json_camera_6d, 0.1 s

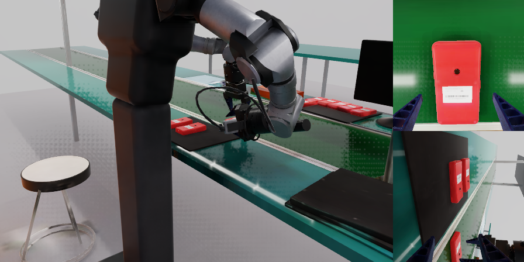R 116 -27 1250, -55 8 83, -21 -98 -4, 50. L 188 -81 1581, 18 88 43, 59 26 -77, 85. Camera 474, 0 -95 -32
{"right": {"position": [0.116, -0.027, 1.250], "rotation": [-0.811, 0.193, -0.553, -0.205, -0.978, -0.040], "gripper": 0.050}, "left": {"position": [0.188, -0.081, 1.581], "rotation": [0.790, -0.393, 0.471, 0.586, 0.256, -0.768], "gripper": 0.085}}

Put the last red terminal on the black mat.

{"right": {"position": [0.116, -0.027, 1.250], "rotation": [-0.810, 0.194, -0.554, -0.207, -0.978, -0.039], "gripper": 0.050}, "left": {"position": [0.188, -0.074, 1.585], "rotation": [0.792, -0.391, 0.469, 0.584, 0.262, -0.768], "gripper": 0.085}}
